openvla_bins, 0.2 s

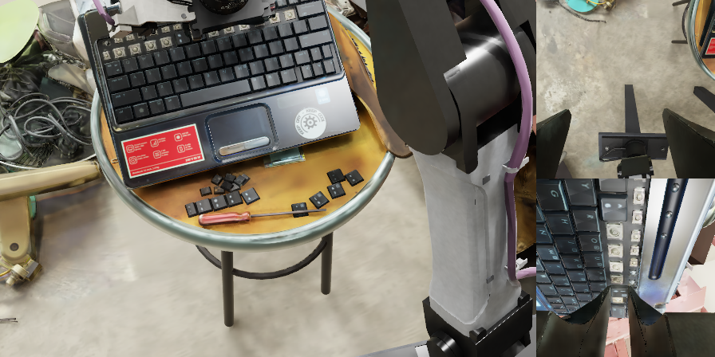R -19 -195 800, -8 13 99, -25 -96 11, 15. L -361 -84 503, -13 4 99, 97 -22 13, 87. Camera 713, 0 -50 -87

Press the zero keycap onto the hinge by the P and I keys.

128 129 130 127 128 128 25 128 128 128 128 128 128 255
